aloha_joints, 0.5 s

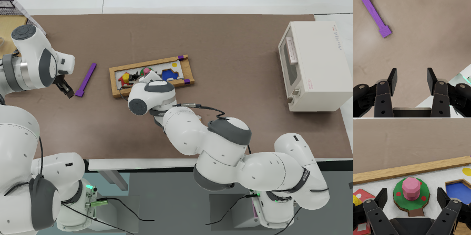R joints 102 52 -58 -108 -30 163 98, 513 119 46, 81 0 -59, -2 -100 -1, 83. L joints 7 -44 -13 -151 -11 109 54, 330 410 208, 1 0 -100, -73 -69 0, 49. Camera -241 -13 1200, 42 0 -91, -1 -100 0
[0.130, -0.766, -0.230, -2.641, -0.189, 1.909, 0.939, 0.56, 1.783, 0.901, -1.012, -1.880, -0.531, 2.852, 1.708, 0.94]

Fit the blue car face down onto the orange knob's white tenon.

[0.130, -0.766, -0.230, -2.641, -0.189, 1.909, 0.939, 0.56, 1.790, 0.894, -1.019, -1.883, -0.534, 2.848, 1.715, 0.95]
